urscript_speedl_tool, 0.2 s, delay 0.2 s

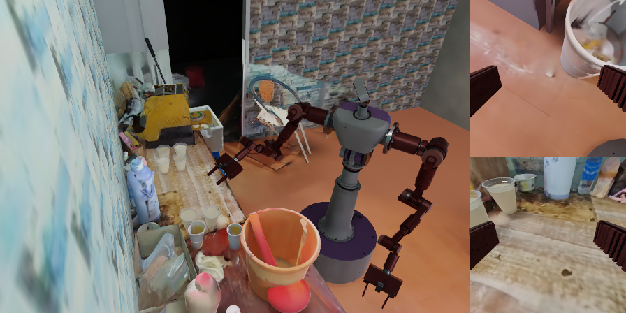R -121 1111 1400, -75 41 -52, -57 0 82, 92. L 713 1503 890, -38 81 -45, -77 -1 63, 92. Base. Head -55 40. Camera 1240, 0 56 83, 100 0 0

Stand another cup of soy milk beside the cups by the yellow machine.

speedl(in_tool([0.030, -0.271, 0.069, 0.33, -0.01, -0.16]), a=5) # right
rq_move(1) # right
speedl(in_tool([0.000, 0.000, 0.000, 0.00, 0.00, 0.00]), a=5) # left
rq_move(0) # left
set_base([0.000, 0.000, 0.00])
set_head([0.00, 0.00])
